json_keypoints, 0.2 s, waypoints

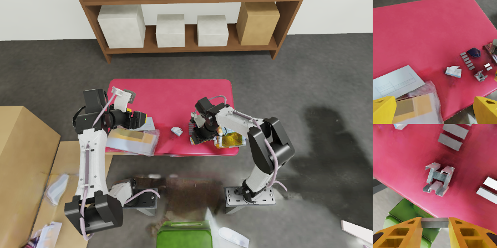R 242 -43 60, -5 33 -94, 41 -86 -32, 24. L 278 211 246, 59 -46 -67, -45 -87 20, 69. Camera -151 13 910, 49 0 -87, -2 -100 -1
{"right": {"points": [248.2, -82.0, 173.7, 233.4, -24.1, 67.4, 251.2, -61.4, 53.5]}, "left": {"points": [207.6, 265.7, 326.2, 257.8, 171.8, 255.2, 298.4, 249.4, 237.4]}}

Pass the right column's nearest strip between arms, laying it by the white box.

{"right": {"points": [253.1, -98.8, 188.7, 237.7, -18.2, 99.7, 249.4, -42.5, 81.6]}, "left": {"points": [210.5, 250.6, 299.6, 248.3, 142.5, 245.2, 301.1, 201.9, 225.5]}}
